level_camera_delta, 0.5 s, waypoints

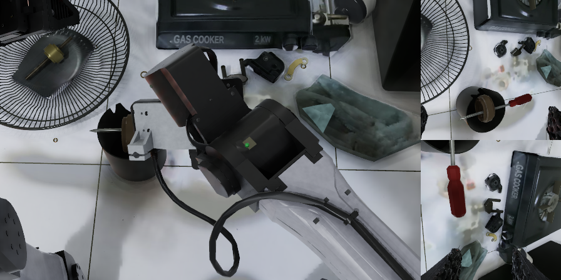R 1 615 290, -8 80 59, -8 -60 80, 42. L -208 550 378, 47 81 36, 88 -48 -6, 93. Camera 825, 0 93 37, 100 0 0

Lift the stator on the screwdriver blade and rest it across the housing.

R509497488495496498501 L500500500500500500501
